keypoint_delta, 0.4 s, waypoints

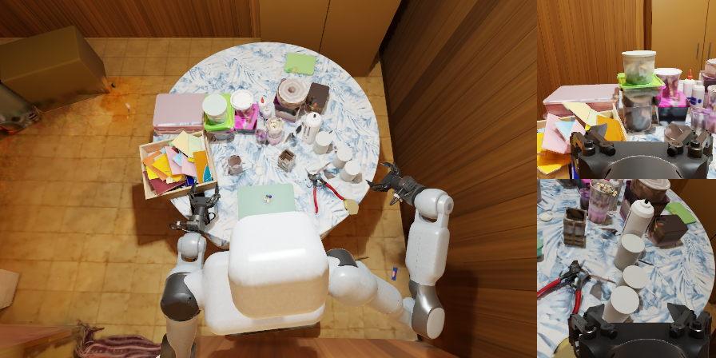R 415 1097 396, -31 73 61, 64 -31 70, 89. L -279 1149 373, 4 25 97, 100 0 -5, 89. Camera 1360, -1 95 32, 100 1 0

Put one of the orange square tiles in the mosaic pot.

R423459582555537445465516484
